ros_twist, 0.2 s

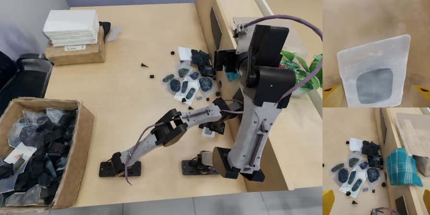R 280 -243 474, 83 -12 -54, -6 -99 14, 94. L 195 -266 24, 2 -6 -100, -35 -94 5, 70. Camera -122 12 881, 47 -2 -88, -2 -100 1

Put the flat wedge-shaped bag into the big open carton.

right_twist: {linear: {x: 0.000, y: 0.000, z: 0.000}, angular: {x: 0.00, y: 0.00, z: 0.00}}
right_gripper: {position: 0.094}
left_twist: {linear: {x: 0.001, y: -0.001, z: -0.020}, angular: {x: 0.02, y: 0.01, z: 0.00}}
left_gripper: {position: 0.070}
